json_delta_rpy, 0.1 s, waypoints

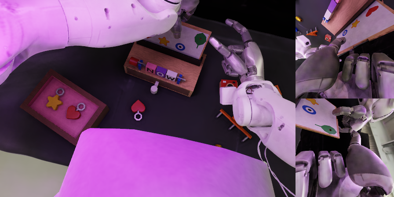R 552 -84 186, 42 91 4, -82 35 45, 95, tips -63 -42 199, -64 -157 197, -26 -77 97, -6 -78 92, 12 -86 82. L 560 19 175, -6 0 -100, 99 -15 -6, 21, tips -45 81 194, -43 112 193, -27 81 94, -5 83 90, 13 89 80. Camera 174 24 794, 27 6 -96, 21 -98 0

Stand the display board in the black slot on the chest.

{"right": {"thumb": {"thumb_x": -0.1, "thumb_y": 0.0, "thumb_z": 0.0}}, "left": {"position": {"x": 8.1, "y": -0.9, "z": 14.5}, "rotation": {"roll": -0.7, "pitch": 0.1, "yaw": -0.2}, "grip": 0.24, "thumb": {"thumb_x": 0.4, "thumb_y": 0.8, "thumb_z": -0.3}, "index": {"index_x": 0.3, "index_y": -0.8, "index_z": -0.3}}}
